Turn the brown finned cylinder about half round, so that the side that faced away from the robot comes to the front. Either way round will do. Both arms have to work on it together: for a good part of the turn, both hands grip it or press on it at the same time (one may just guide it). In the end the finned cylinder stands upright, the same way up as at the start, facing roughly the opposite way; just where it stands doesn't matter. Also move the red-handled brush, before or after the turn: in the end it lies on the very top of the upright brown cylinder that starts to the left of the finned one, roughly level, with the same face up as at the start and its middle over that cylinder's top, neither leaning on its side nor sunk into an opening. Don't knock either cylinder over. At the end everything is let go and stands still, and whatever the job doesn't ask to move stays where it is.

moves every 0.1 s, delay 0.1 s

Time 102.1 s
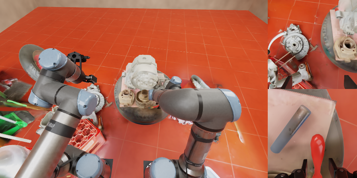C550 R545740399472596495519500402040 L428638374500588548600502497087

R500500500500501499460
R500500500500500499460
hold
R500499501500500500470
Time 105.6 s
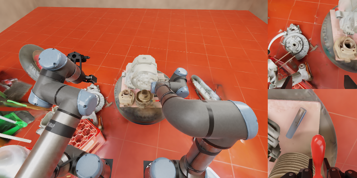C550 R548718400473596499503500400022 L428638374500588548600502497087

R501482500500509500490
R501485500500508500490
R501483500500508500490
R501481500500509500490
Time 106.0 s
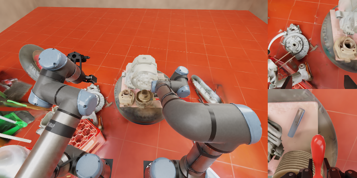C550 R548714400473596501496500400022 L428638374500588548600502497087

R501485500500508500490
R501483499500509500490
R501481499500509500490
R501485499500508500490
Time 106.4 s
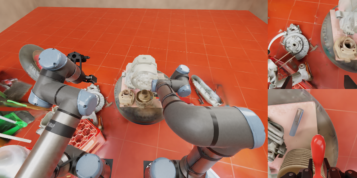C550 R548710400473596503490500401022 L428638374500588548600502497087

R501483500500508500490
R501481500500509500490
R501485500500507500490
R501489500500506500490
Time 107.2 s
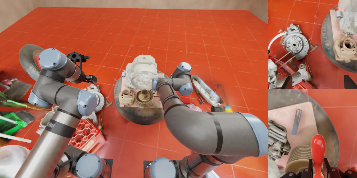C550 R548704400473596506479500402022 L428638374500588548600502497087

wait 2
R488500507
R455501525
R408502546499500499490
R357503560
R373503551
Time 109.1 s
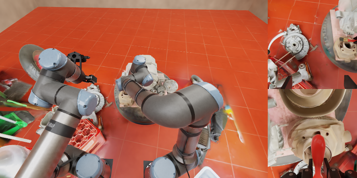C550 R482705418473596506479500402022 L428638374500588548600502497087

hold
hold
R502500500
R502500500
R502500500
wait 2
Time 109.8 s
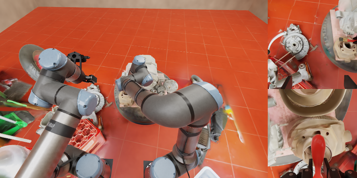C550 R482705418473596506479500402022 L428638374500588548600502497087

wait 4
R500502500
R500505500
R500507500
R499507501
R500508501
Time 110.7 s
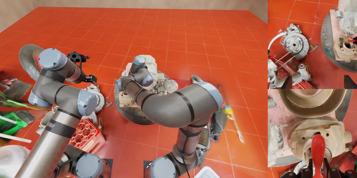C550 R483706418473596506479500402022 L428638374500588548600502497087

R500507501
R500507501
R500507501
R500507501
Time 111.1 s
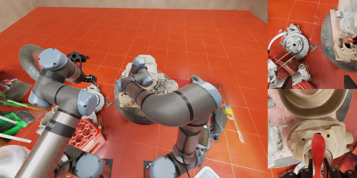C550 R483707418473596506479500402021 L428638374500588548600502497087

R500507501
R500506501
R500506501
R500505501
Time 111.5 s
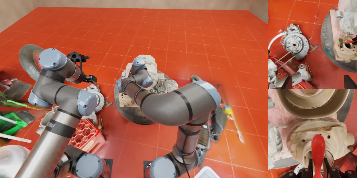C550 R483709418473596506479500402021 L428638374500588548600502497087

R499505500
R499505500
R499505500
R499505500
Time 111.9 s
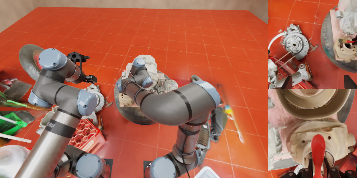C550 R483710418473596506479500402021 L428638374500588548600502497087

R500505500
R500505501
R500505501
R499505501
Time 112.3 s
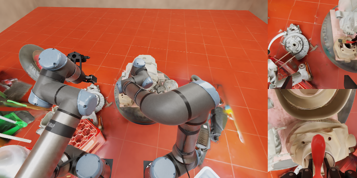C550 R483711418473596506479500402021 L428638374500588548600502497087

R499504500
R500503500
R500502500
hold
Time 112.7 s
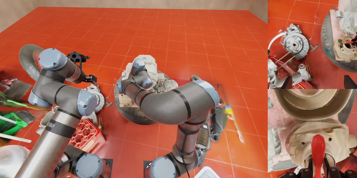C550 R483712418473596506479500402021 L428638374500588548600502497087

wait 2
R499501500500500500519
R499500500500500500519
R500499500500500500519
R500498500500500500519
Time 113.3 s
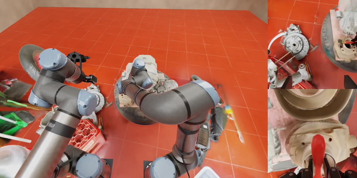C550 R483712418473596506479500402022 L428638374500588548600502497087

R500494500500500500518
R500489500
R500483500
R499477501
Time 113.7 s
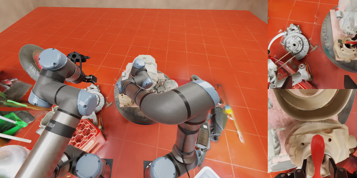C550 R483712418473596505479499402040 L428638374500588548600502497087

R501477500502500499500
R502477498
R505481495504501497500
R508485493506502496500
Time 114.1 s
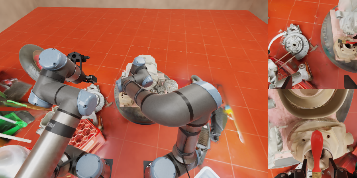C550 R483707418474596506479500402040 L428638374500588548600502497087

R511490489508503495500
R514495487509504493500
R516497485510504493500
R517499484511504492500
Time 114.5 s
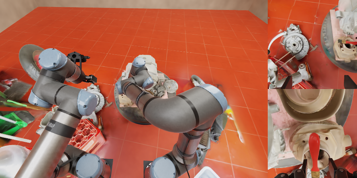C550 R485705415478597512477507403040 L428638374500588548600502497087

R518499483512504492500
R518500483512504492500
R518500483512504492500
R518500483512504492500
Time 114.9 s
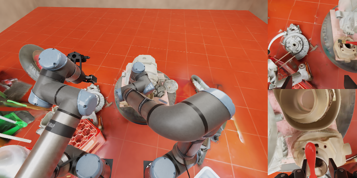C550 R490705412485596522475517405040 L428638374500588548600502497087

R518500483512504491500
R517500483512504491500
R517501483512505491500
R517502484512505491500
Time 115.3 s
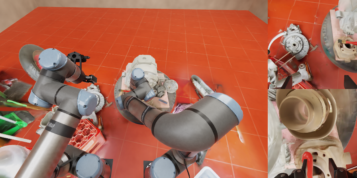C550 R494705408492595532473528408040 L428638374500588548600502497087

R517503484512505491500
R517504484512505491500
R517505484513505491500
R517506484513504491500
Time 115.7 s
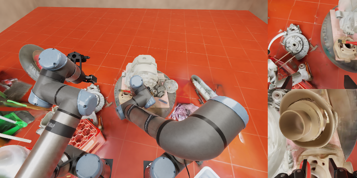C550 R498706404500591541472539412040 L428638374500588548600502497087

R513504488510503493500
R512504489510503493500
R512503490509503494500
R511503490508503494500
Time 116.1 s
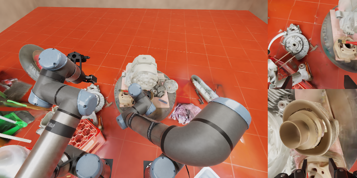C550 R502708401508587549472549417040 L428638374500588548600502497087

R510503490508503494500
R510503491508503494500
R509503491508503495500
R508502492507503495500
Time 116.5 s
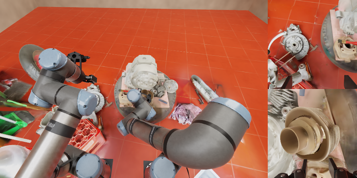C550 R504709398513583555473556422040 L428638374500588548600502497087

R508502493506502496500
R507502494506502496500
R507501494505502497500
R506501495505502497500
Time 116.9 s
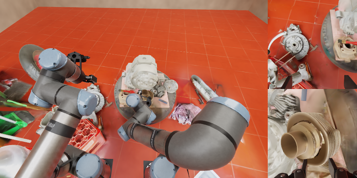C550 R506710397517579559474561425040 L428638374500588548600502497087

R505501495504502497500
R505501495504501497500
R504501496503501498500
R504500497503501498500
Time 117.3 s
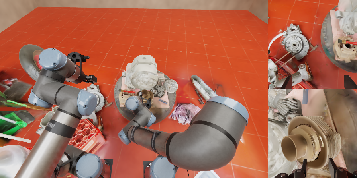C550 R508710395520577561474564428040 L428638374500588548600502497087

R503500497503501498500
R503500497503501498500
R503500497503501498500
R503500497503501499500
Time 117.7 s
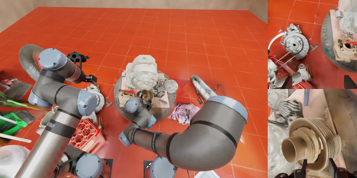C550 R509711395522575563475566430040 L428638374500588548600502497087

R503500498503501499500
R503500498
R502500498502501499500
R502500498502501498500
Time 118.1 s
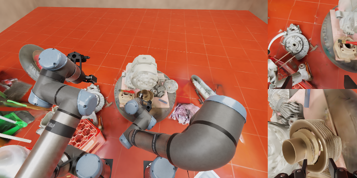C550 R509711394523573564475568431040 L428638374500588548600502497087

R502500497502501498500
R503500497503501498500
R503500497
R502500498
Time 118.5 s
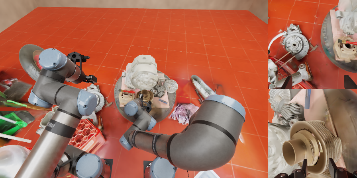C550 R510711393524572565475570432040 L428638374500588548600502497087

hold
hold
hold
hold
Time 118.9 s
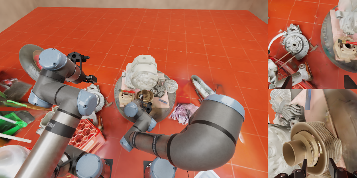C550 R510711393525571566476571434040 L428638374500588548600502497087

hold
L505502505
L520509519498500499500
L542521539495500498500
L571537560492501498500
L601555576490501498500
L587548563492501498500
